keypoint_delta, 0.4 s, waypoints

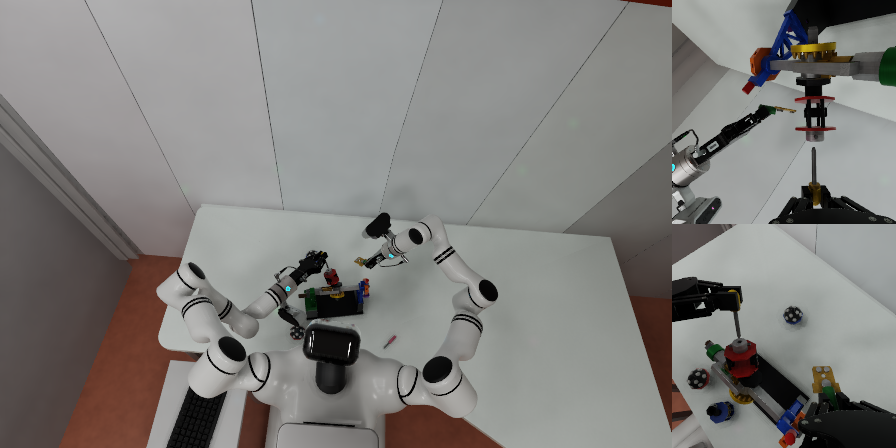R 141 1210 568, -35 92 15, 66 13 74, 13. L -14 1153 564, 66 15 73, -67 56 49, 13. Camera 1423, 2 86 51, 100 -3 0

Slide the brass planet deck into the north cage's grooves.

R442455462522505458500506440 L500500500509493494492507506
